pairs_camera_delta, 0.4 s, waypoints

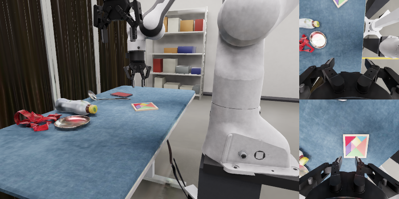R -57 -78 944, 3 99 14, 97 -6 24, 38. L -90 -174 557, 3 96 26, 93 7 -35, 85. Camera 284, 0 -97 -25

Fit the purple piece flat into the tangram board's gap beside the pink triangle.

R: position x=-2 y=+2 z=+0 rotation rx=-0.2 ry=+0.1 rz=-0.1 grip=+1
